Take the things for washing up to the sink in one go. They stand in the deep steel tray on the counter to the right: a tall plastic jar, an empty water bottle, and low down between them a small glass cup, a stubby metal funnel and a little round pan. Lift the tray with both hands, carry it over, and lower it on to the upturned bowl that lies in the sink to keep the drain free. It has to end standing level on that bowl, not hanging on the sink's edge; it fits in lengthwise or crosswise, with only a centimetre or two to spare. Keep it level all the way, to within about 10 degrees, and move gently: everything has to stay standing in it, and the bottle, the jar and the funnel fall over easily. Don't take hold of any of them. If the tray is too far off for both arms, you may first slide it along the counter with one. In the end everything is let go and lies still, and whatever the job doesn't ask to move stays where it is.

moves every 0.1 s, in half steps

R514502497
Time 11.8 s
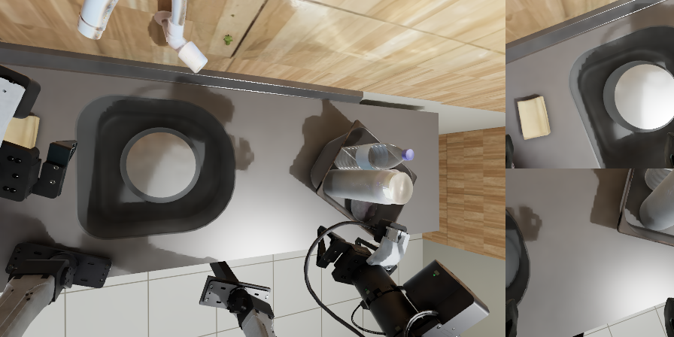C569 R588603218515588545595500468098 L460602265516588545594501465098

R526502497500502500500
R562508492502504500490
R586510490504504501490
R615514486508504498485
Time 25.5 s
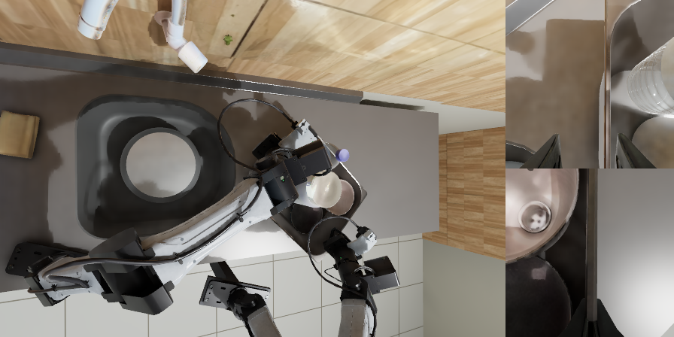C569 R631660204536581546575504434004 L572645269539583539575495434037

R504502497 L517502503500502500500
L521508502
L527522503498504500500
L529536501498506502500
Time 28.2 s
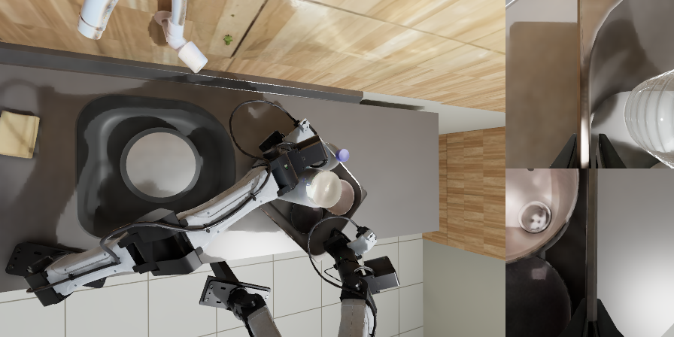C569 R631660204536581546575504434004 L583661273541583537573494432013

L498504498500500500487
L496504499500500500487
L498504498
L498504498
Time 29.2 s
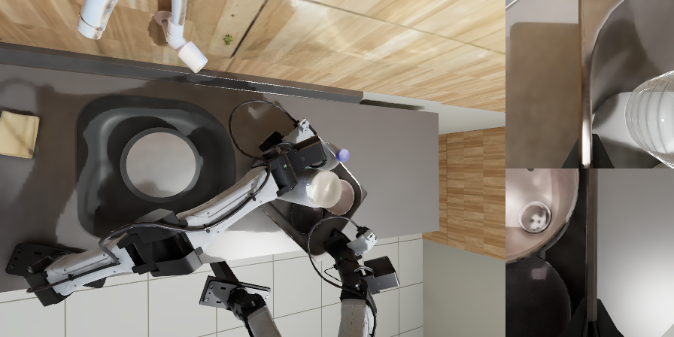C569 R631660204536581546575504434004 L583661273541583537573495432004

R498466500500502500497 L494454501
R494456499500504500497 L490444502
R490446500500506500497 L489436504
R484440503500506498497 L485430507
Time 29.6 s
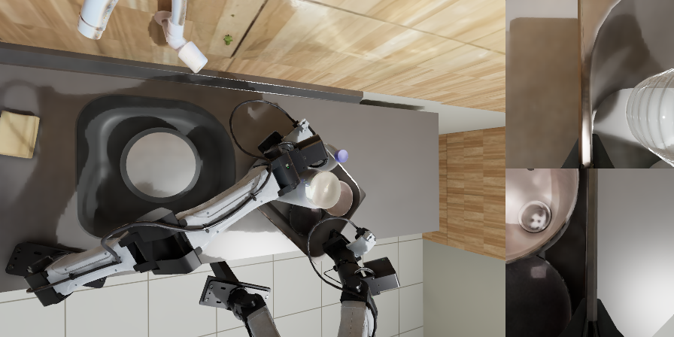C569 R630659203535583544574504433004 L581661272538586535573495431004

R483434509502506498497 L481426510505500493497
R487434515505506495497 L480426512507498493497
R489434516507504495497 L480424514509496492497
R499436518509504492497 L489424514511496492497
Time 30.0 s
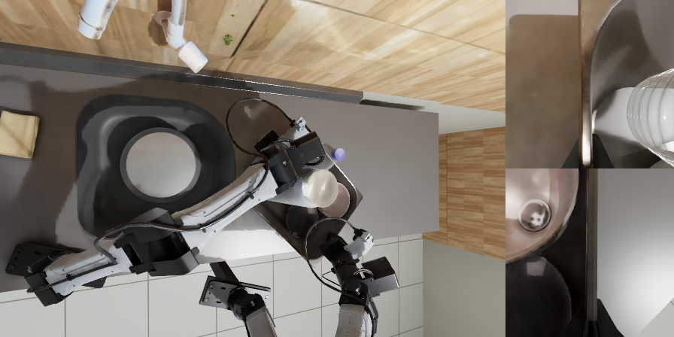C569 R626658202533585540573503432004 L579661271537587532572494431004

R506440521511502492497 L495424515510496490497
R510440522512502490497 L497424517512494490497
R512440522512502490497 L499424516512494490497
R512440522512502490497 L499424516512494490497
R512440522512502490497 L497424517512494490497
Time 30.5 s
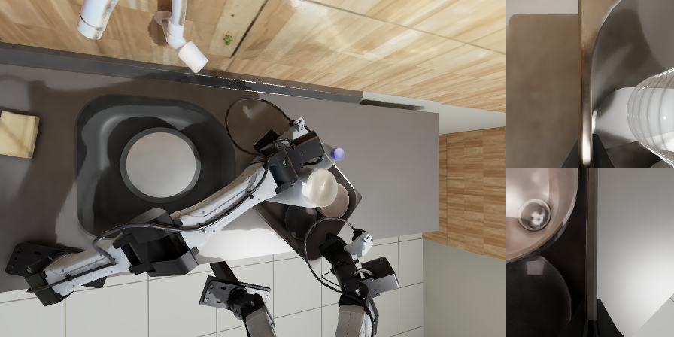C569 R624658201533586539573503432004 L578661271536588531572495431004

R514442522512502490497 L501426516512494488497
R521444524514502487497 L507428517514496487497
R527452523516502487497 L514436518515496485497
R526466517514502489497 L514450518514496487497
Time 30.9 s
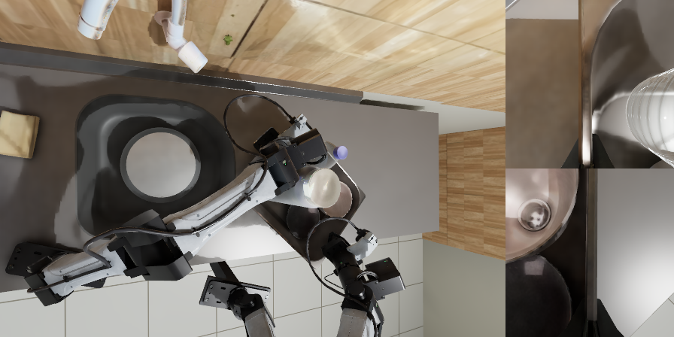C569 R624652203533585542574504433004 L576655272537586533573495432004

R523480512511504492497 L511468516510498490497
R517490505505504495497 L512484510505498493497
R512498500504506497497 L509494506
R510500498 L507498503
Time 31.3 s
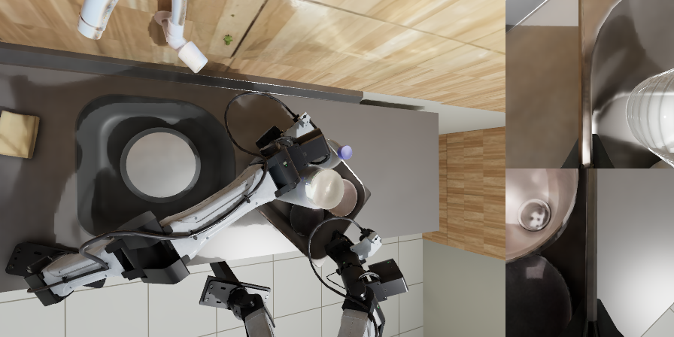C569 R625651205535582544574504433004 L577652273539584536573495432004

R508500498 L507498503
R506500499 L504498501
R506502497
R503504495 L502504498
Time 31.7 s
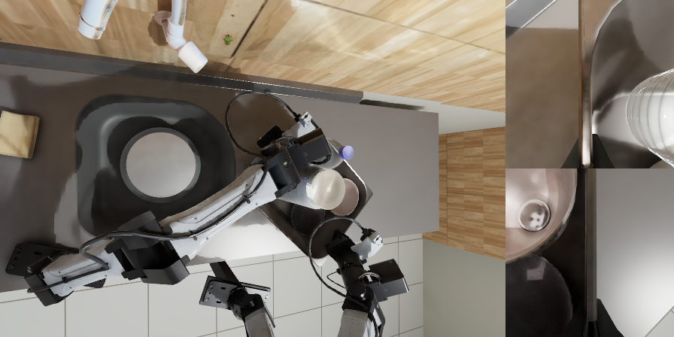C569 R626650205536582545574505433004 L578651274540584537573495432004

R503504495 L502506498
R503504495 L502506498
R503504495 L502506498
R503504495 L502506498
R501504496 L501506496
R501504496 L501506496
R497502494 L497504496
R493500495 L491500498
R481492497498500500497 L479494496
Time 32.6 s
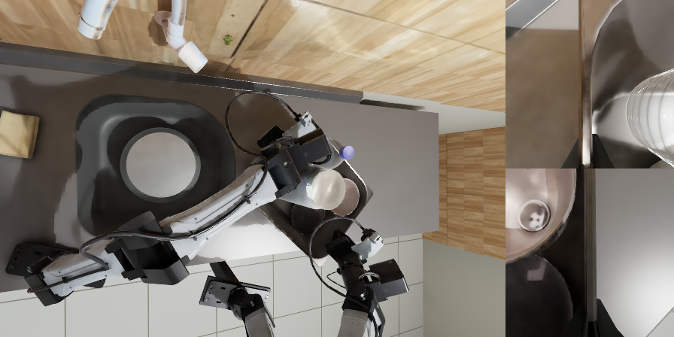C569 R626650205536581545573505432004 L578651274540583538573495432004

R469486498 L466488494
R449480502498496500497 L444482494498498500497
R436474508 L425470500
R421478515500492500497 L405468504503494504497
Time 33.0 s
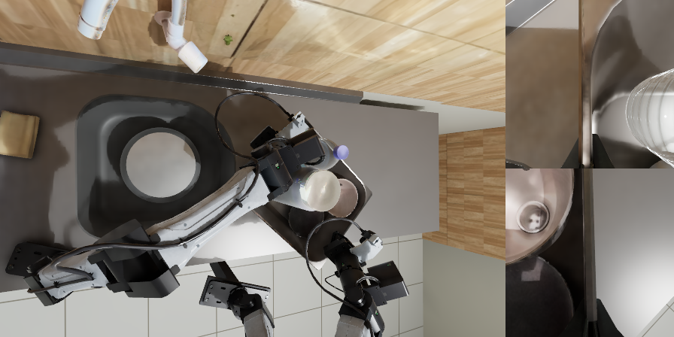C569 R621646206537581545573504432004 L571649273541583537574493434004

R414486518498490502497 L395474504501494504497
R408498518496486503497 L384488500501492504497
R406504518496484503497 L375498497499490506497
R402510521494482503497 L369504495501488504497
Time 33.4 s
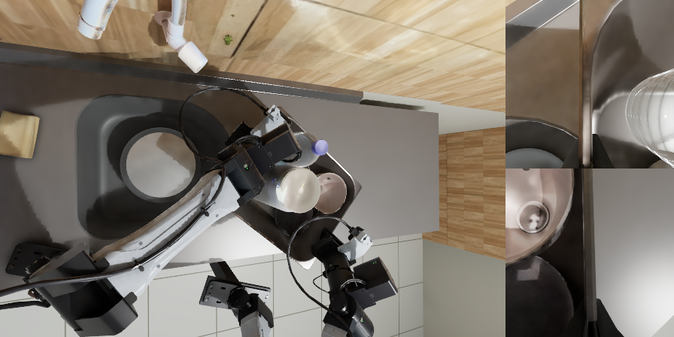C569 R608643210534581548578504437004 L554645274538583540579493439004

R401512525496480503497 L365506495501486504497
R400512531496478501497 L358506494501484504497
R400514533496478501497 L356506495501482504497
R401514535496476501497 L356510491500482502497
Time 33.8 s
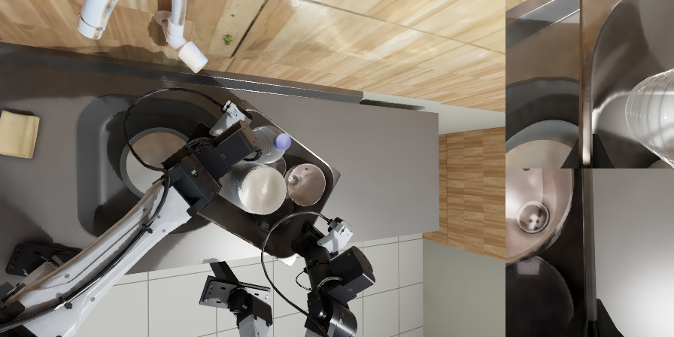C569 R592643217528581552585505447004 L531645274532583545586494449004

R401514537494474499497 L355512487500480502497
R403514537494474499497 L357514485498478502497
R406516538494474499497 L360514484498478502497
R409514544493472497497 L364516483498478502497
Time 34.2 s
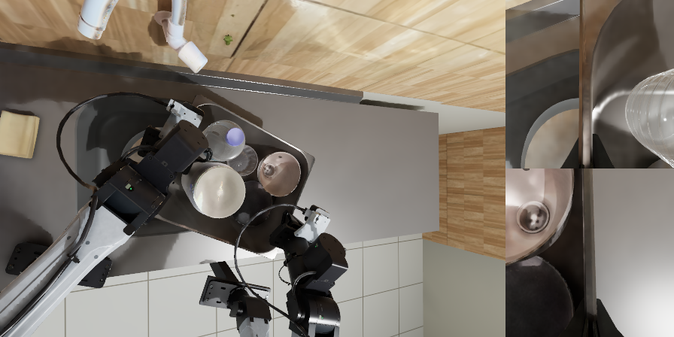C569 R576643225520580556591506460004 L508644272525583549592495462004

R410514550493470497497 L362516482498476502497
R412510551493468497497 L368516480498474500497
R416506553495468495497 L374512479500476500497
R422504550495470495497 L386512479500476500497
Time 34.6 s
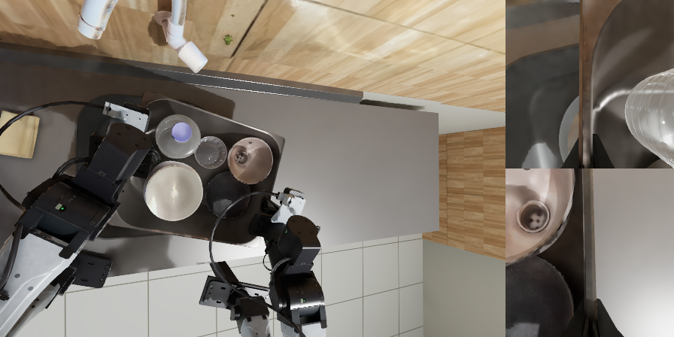C569 R561643235509580559597507476004 L485644270516583553597495478004

R425506547495472493497 L392514480500478500497
R431512542493474493497 L404522480498480500497
R436520539493476493497 L412530478496482499497
R445528531492478491497 L425538480496484499497
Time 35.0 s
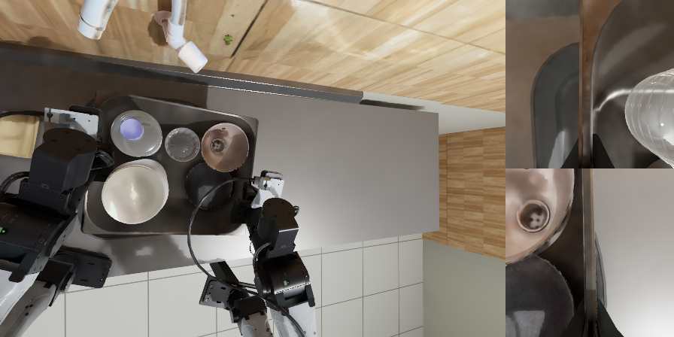C569 R549644243500580560599507490004 L469644267508583556600495492004

R450534528492480491497 L435544480496486499497
R459540522494482491497 L450550483496490499497
R467544521494484491497 L459554487498492498497
R481544516498488490497 L475554495
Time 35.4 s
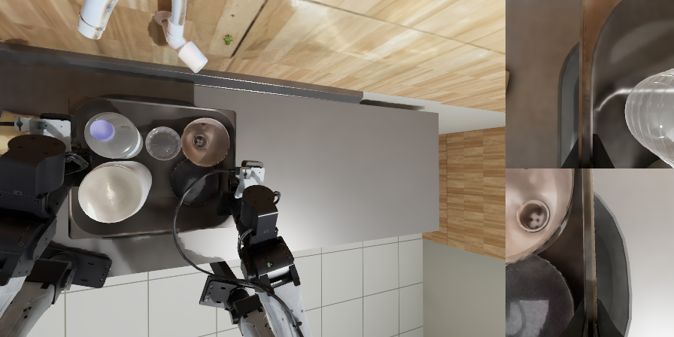C569 R541649248495581558600507499004 L459650264503584554600495502004

R488548510498492490497 L485556499502500498497
R496552503498494492497 L496558501
R502558498498496492497 L500560500
R503560493498498492497 L502562500
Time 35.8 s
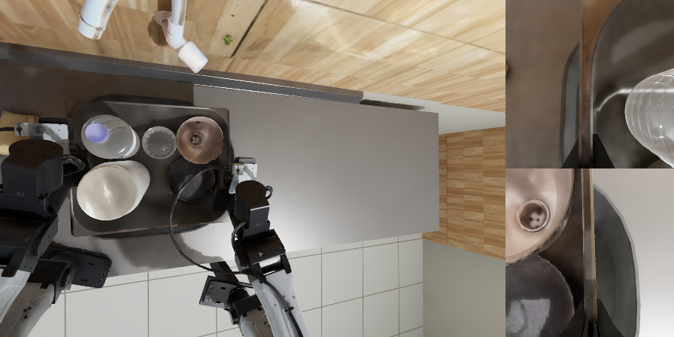C569 R540654249494581558600507501004 L458656264503583556600494504004

R503560493497498493497 L502562502
R503560493497498493497 L502562502498506500497
R504560491497498493497 L504562501498506500497
R504558491497498493497 L504560499498506500497
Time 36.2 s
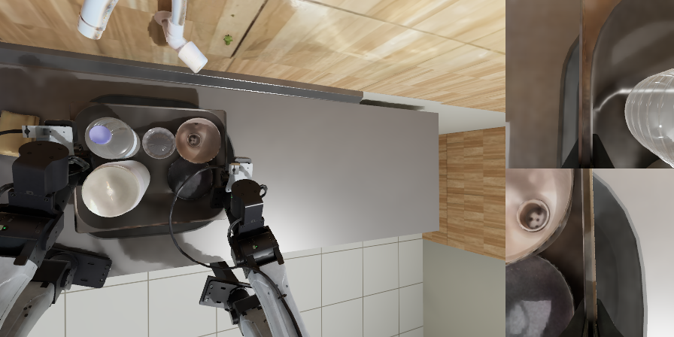C569 R540661250494581558600507501004 L458662264503583556600494504004

R504556489497498493497 L504558499498506500497
R504552489497498493497 L504554497498506500497
R504550489497498493497 L504552497498506500497
R504544489497498493497 L504548497498506500497
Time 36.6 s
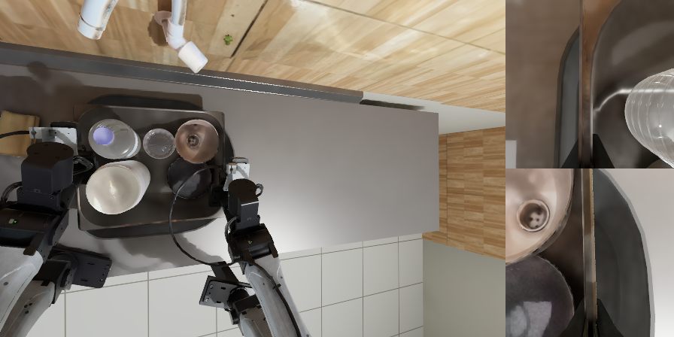C569 R540666250494581558600507501004 L458667265503583556600494504004

R504542489497498493497 L503546495498506500497
R504538487497498493497 L503542493498506500497
R504534487497498493497 L503538493498506500497
R503530485497498493497 L502534491496506501497
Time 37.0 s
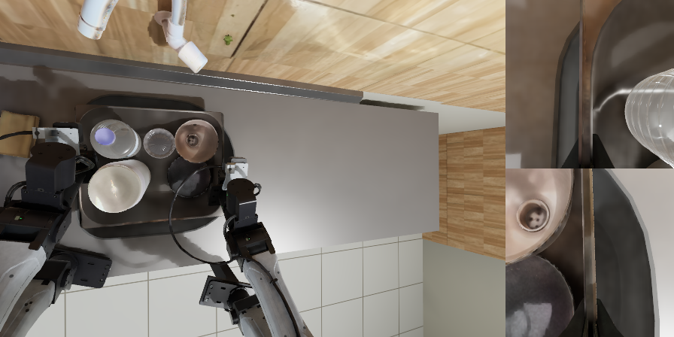C569 R540669250494580559600507501004 L458670265503582557600494504004

R503528485495498493497 L502532491496506501497
R503526485495498493497 L502530489496506501497
R503526483495498493497 L502530487494506501497
R503526483493498493497 L502530487494506501497
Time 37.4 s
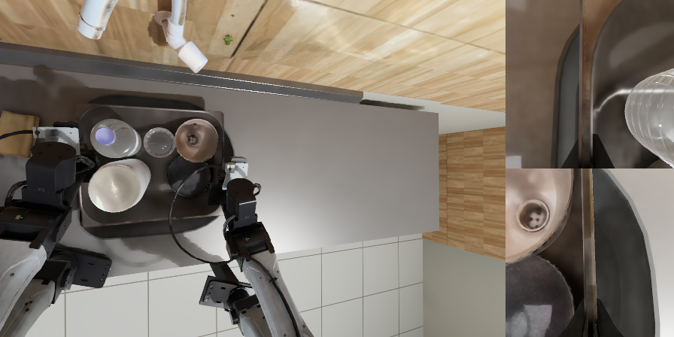C569 R540669251494580560600507501004 L458670266503582557600494504004

R504526481493498493497 L502532487494506501497
R503524481493496493497 L501528485494506501497
R503518485495498493497 L500518490496504501497
R502510489497496494497 L500512492
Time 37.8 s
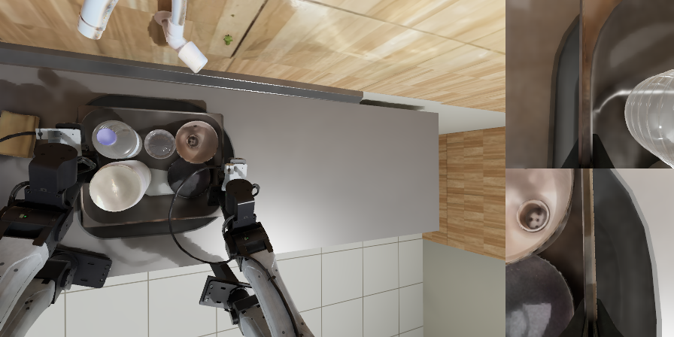C569 R540671250495581559600506501004 L458672265504582557600494503004

R504512491497498494497 L500512490494504501497
R504510491497498494497 L500512490494504501497
R504510491495498495497 L500512488494502501497
R504508491495498495497 L498510488494502501497
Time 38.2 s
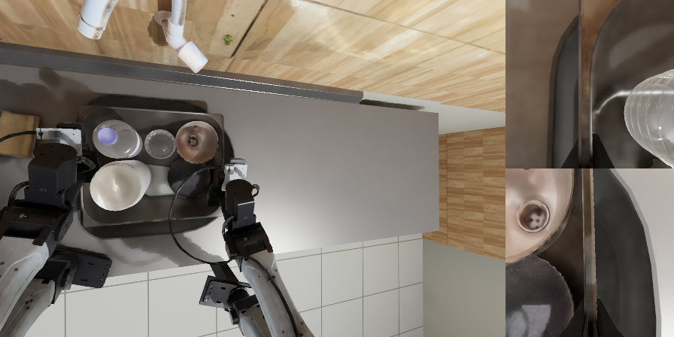C569 R540671250495581559600506500004 L458672266504582558600494502004

R504508491495498495497 L498510488494500501497
R504508491495498495497 L498510488494500501497
R504508491495498495497 L498510488494500501497
R504508491495498497497 L498510488494500501497
R504508491 L498510488494500501497
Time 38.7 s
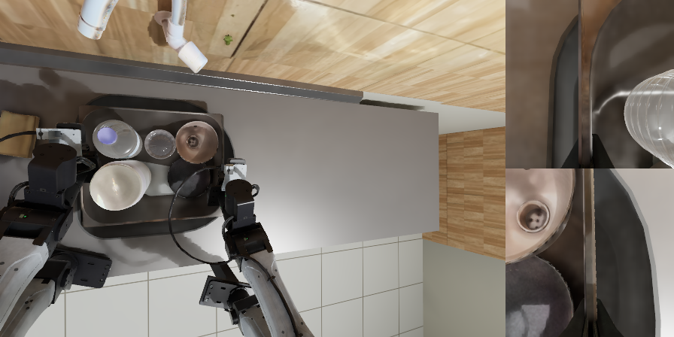C569 R540671250495580559600505501004 L458672265504582557600494502004

R504508491 L498508490494500501497
R502508491 L498508490
R503508493 L498506492
R503506493 L499506494
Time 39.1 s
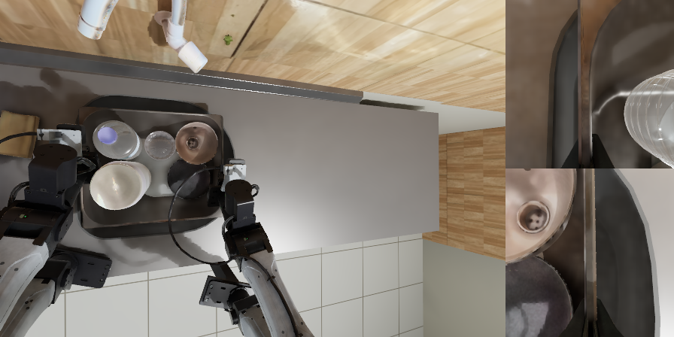C569 R540671249495581558600504502004 L458673265504582556600494501004

R503504495 L499504496
R501504496 L499502496
R499504496 L499502496
R501504496 L499502496
R501504496
R502504498
R500504498
R500504498
R500504498
R502504498
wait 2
R500504498 L500502498
R500504498498500498497 L500504498496500501497
R500506498 L498506498
R502506498494500499497 L498508500
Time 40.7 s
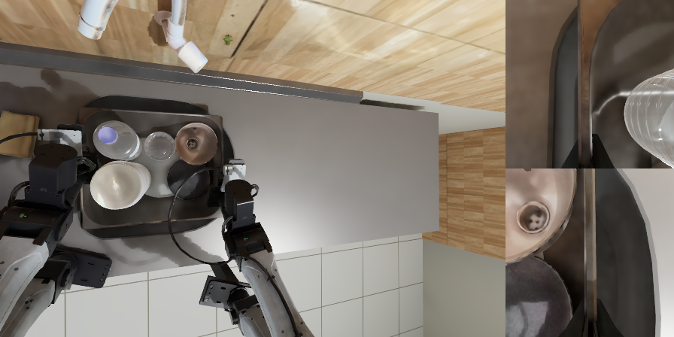C569 R540671249495581558600504502004 L458673264504583555600494501004

R502506500 L500508500494500501497
R502506500 L500508500
R500504498496500499533 L500506498496500499527
R500502498496500499533 L500506498496500499527
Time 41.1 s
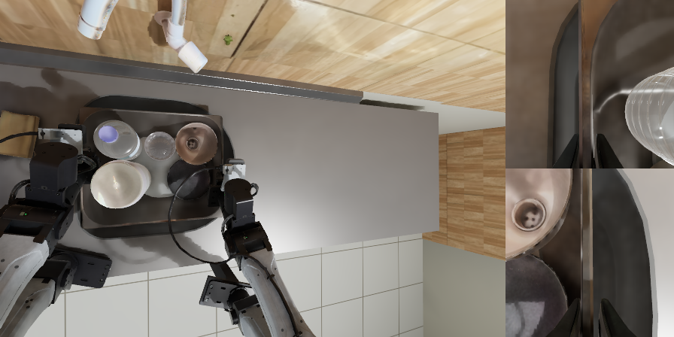C569 R541673248498583556600501502024 L458674264504585553600495501020

R496492501496500503522 L500496500498500498518
R490472510503500507500 L502482508
R487448517508500511500 L500456512506500497500
R487428519510500510500 L501432516509500496500
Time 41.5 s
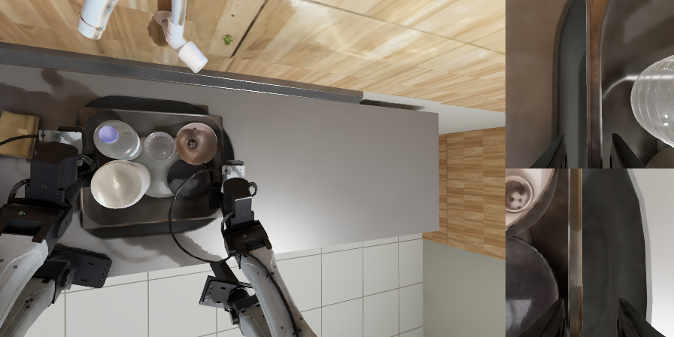C569 R542674246500586551600499502035 L457673262503587550600496502029

R489404518512500510500 L497410517511500496505
R493388518512500512500 L494404511507502497505
R498384511510500510514 L485408499504502497518
R502390502508500511514 L480412492500502498516
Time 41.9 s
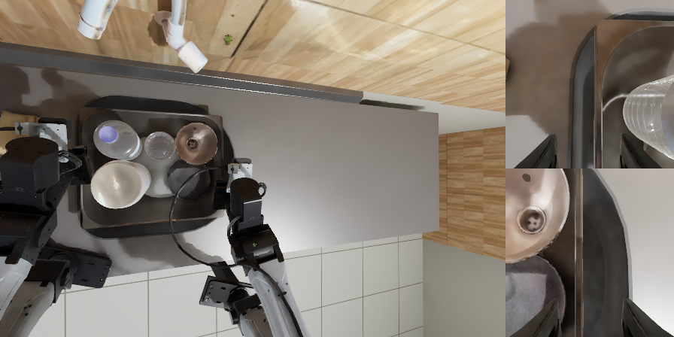C569 R543660248500584554600499502045 L455659264502584554600496504045

R507398493504500509535 L472418483500504498531
R510402486504500511528 L468422480500504498524
R513412483504498511535 L465434478499506496536
R513418481504498511522 L465444478499508496525
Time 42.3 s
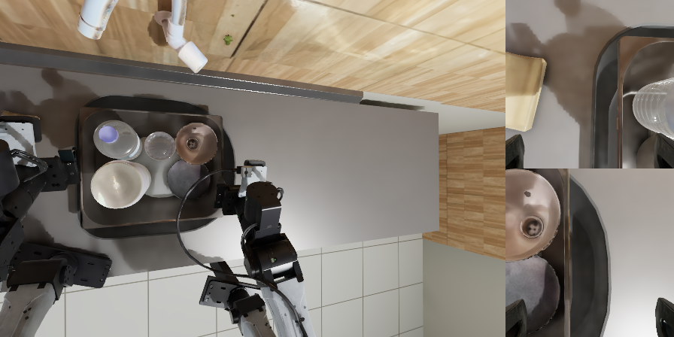C569 R547649246501584554600498500091 L447648261500585553600496506090

R507436484505496513512 L476460482501510496514
R502446489507496513500 L488470488504512497500
R493460495509496513500 L502476498506512497500
R488462502509496513500 L507478507507510497500
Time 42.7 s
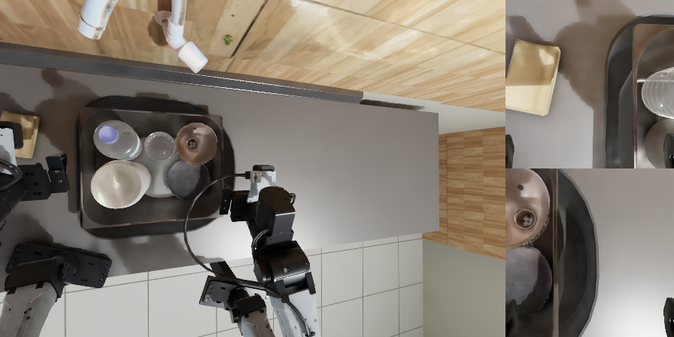C569 R550646243502586551600498501097 L443646258501587550600496505097

R483462509511498514500 L509476513509506496500
R484462511513498514500 L507476515511504496500
R484462513515498513500 L507476515511504496500
R484462513515498513500 L505476517512504498500
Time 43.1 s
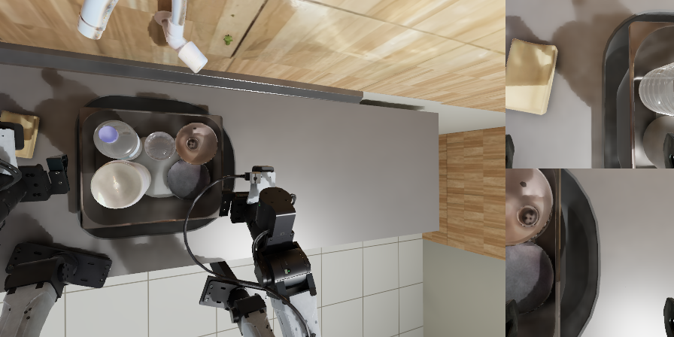C569 R549645242500586551600499502097 L444645258503587550600495503097

R487464515514500511500 L505478515512502498500
R490474514512500508500 L502484512510502498500
R496486511507502507500 L502490510506500499500
R499496506 L500494508
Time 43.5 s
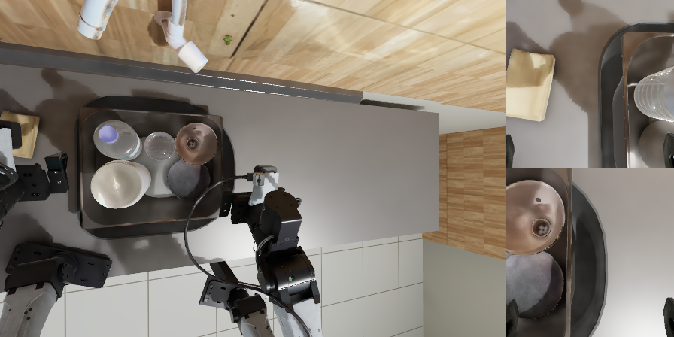C569 R548641244496583555600503502097 L444643259504585553600494502097

L499498506
hold
hold
hold
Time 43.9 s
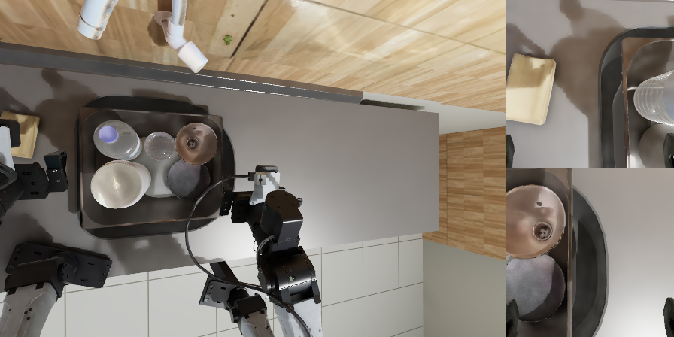C569 R548641244496583556600504502097 L444643260504584554600494502097

hold
hold
hold
hold
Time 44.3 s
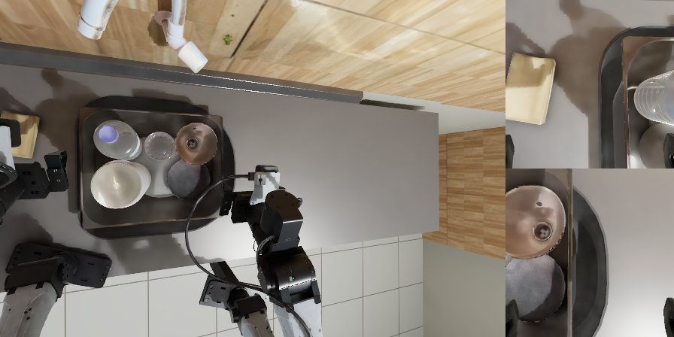C569 R548641244496583556600504502097 L444643260504585553600494502097

hold
hold
hold
hold
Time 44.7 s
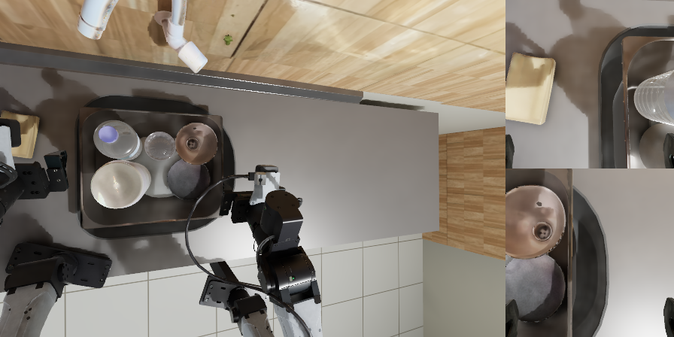C569 R548641244496583556600504502097 L444643260504585553600494502097

hold
hold
hold
hold
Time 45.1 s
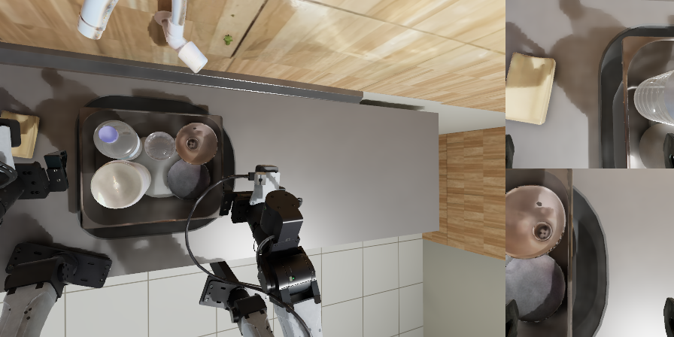C569 R548641244496583556600504502097 L444643260504585553600494502097

hold
hold
hold
hold
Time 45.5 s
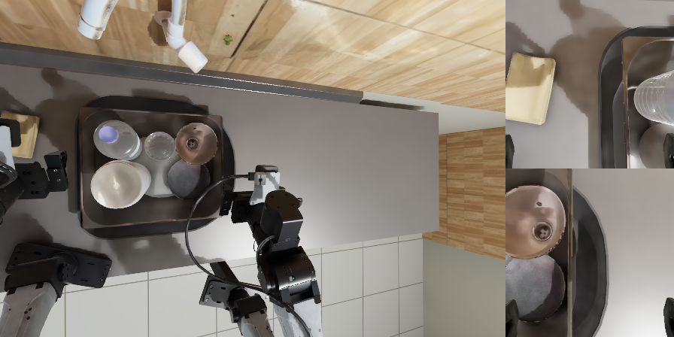C569 R548641244496583556600504502097 L444643260504585553600494502097

done
